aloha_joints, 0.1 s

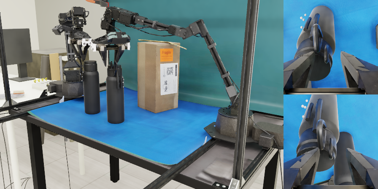R joints 22 27 -42 -8 99 -131, -161 10 266, 9 15 -98, -87 49 0, 35. L joints -29 -17 13 -1 94 74, -130 233 271, 0 0 -100, 22 98 0, 34. Camera -990 -812 438, 76 60 -25, 62 -78 0
[-0.509, -0.300, 0.235, -0.010, 1.636, 1.287, 0.58, 0.388, 0.478, -0.737, -0.135, 1.721, -2.283, 0.59]

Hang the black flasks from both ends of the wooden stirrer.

[-0.503, -0.302, 0.238, -0.009, 1.634, 1.285, 0.57, 0.391, 0.465, -0.731, -0.133, 1.723, -2.271, 0.57]
